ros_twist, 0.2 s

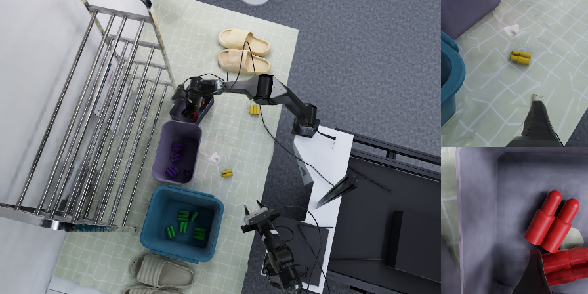R 483 -234 35, 10 8 -99, -23 -97 -10, 58. L 146 112 178, 50 -64 -58, -77 -64 5, 43. Camera 239 219 1309, 6 -25 -97, -97 -26 0

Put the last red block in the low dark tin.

right_twist: {linear: {x: -0.022, y: -0.005, z: 0.066}, angular: {x: 0.00, y: -0.02, z: 0.01}}
right_gripper: {position: 0.059}
left_twist: {linear: {x: 0.000, y: 0.000, z: 0.000}, angular: {x: 0.00, y: 0.00, z: 0.00}}
left_gripper: {position: 0.043}
